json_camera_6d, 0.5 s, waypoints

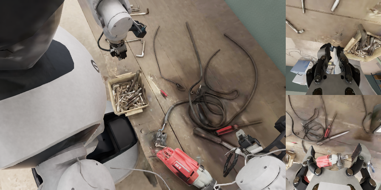R 331 155 536, 44 -7 90, 65 72 -26, 120. L -99 -166 777, -4 28 96, 56 80 -21, 16. Camera 775, 0 -33 -94
{"right": {"position": [0.331, 0.155, 0.536], "rotation": [0.625, -0.692, -0.361, 0.647, 0.718, -0.258], "gripper": 0.120}, "left": {"position": [-0.099, -0.166, 0.777], "rotation": [0.824, -0.532, 0.193, 0.564, 0.799, -0.207], "gripper": 0.016}}

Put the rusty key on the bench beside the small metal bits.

{"right": {"position": [0.331, 0.155, 0.536], "rotation": [0.625, -0.692, -0.361, 0.647, 0.718, -0.258], "gripper": 0.120}, "left": {"position": [-0.054, -0.011, 0.740], "rotation": [0.660, -0.699, 0.274, 0.751, 0.608, -0.257], "gripper": 0.016}}
